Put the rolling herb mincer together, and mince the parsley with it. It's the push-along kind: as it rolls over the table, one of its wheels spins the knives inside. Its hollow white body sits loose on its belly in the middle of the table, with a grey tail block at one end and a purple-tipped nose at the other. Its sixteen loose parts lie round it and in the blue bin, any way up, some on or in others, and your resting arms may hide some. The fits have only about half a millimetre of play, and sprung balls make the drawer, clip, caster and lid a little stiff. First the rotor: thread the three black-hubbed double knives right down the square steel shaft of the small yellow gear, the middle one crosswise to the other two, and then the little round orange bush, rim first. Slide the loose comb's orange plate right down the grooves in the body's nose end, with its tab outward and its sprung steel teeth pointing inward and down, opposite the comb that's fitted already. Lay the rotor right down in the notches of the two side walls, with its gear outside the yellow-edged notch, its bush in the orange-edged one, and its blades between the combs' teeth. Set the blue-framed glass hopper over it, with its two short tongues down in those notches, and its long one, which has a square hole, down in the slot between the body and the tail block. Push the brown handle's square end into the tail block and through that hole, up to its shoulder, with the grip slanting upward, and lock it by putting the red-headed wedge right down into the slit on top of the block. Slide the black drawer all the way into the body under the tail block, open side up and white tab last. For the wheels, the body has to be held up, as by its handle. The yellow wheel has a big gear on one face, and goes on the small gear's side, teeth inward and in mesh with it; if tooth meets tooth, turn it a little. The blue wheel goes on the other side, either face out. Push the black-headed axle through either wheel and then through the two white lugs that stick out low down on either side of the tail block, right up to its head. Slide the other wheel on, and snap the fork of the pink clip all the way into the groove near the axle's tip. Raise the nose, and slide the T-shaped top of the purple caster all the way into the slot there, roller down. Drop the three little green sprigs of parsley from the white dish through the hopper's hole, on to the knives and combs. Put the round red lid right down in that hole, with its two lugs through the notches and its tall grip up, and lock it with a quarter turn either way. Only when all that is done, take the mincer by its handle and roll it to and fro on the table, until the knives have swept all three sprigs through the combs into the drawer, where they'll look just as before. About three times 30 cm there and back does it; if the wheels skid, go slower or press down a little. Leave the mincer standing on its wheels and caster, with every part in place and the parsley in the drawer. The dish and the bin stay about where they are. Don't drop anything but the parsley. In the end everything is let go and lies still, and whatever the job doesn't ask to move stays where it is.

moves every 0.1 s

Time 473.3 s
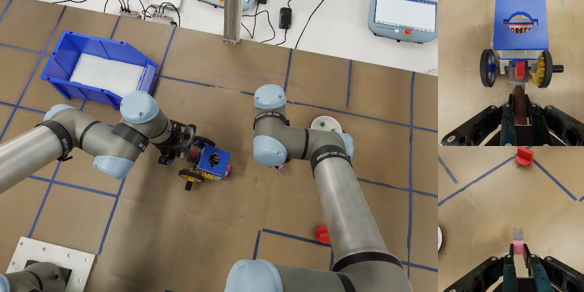C572 R548729307524592470422500437019 L466719315515599496474500404022

R500497502
R500498502
hold
hold
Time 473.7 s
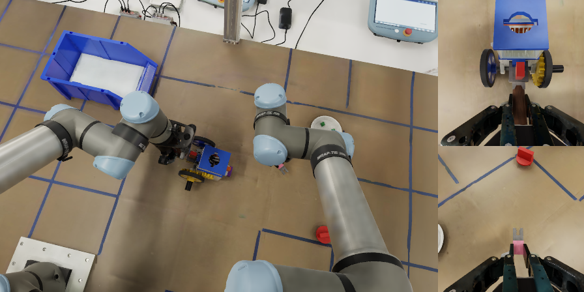C572 R548728307523593470422500437019 L466719315515599496474500404022

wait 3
L502500504500504500490
L503500508500508500490
L505500513500511500490
L506501516500513500490
L507501517500514500490
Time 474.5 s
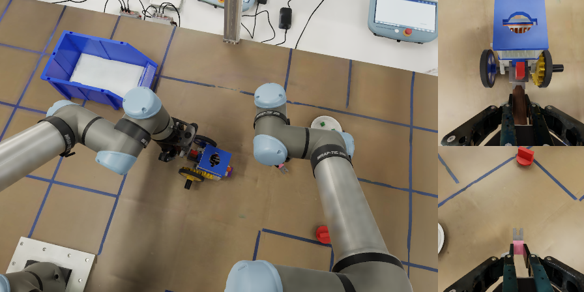C572 R548728308523593471422500437019 L467719317514599495466500406022

L507501518500515499490
L507501518500515499490
L507501518500515499490
L508501518499515499490
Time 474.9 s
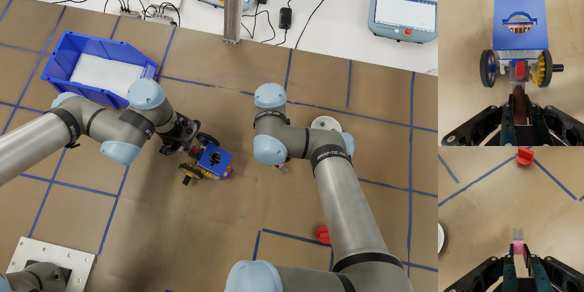C572 R548728308523593471422500437019 L469719321514599493454500411022

L509501517499515499490
L510501517499515499490
L510501517499515499490
L511501517499516499490
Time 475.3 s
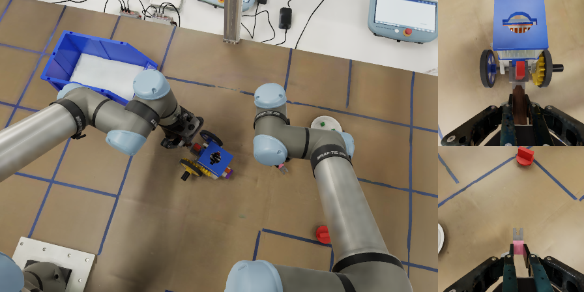C572 R548728307523593471422500437019 L471719325514599490444500417022

L511501517500516499490
L511501516500516499490
L511501516500515499490
L508501512500512500490
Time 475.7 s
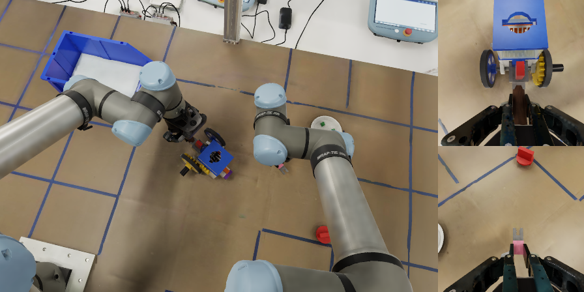C572 R548728307523593470422500437019 L473719329513598488433500425022

L509501511499511500490
L509501510499510500490
L509501509499509500490
L509501508499509499490
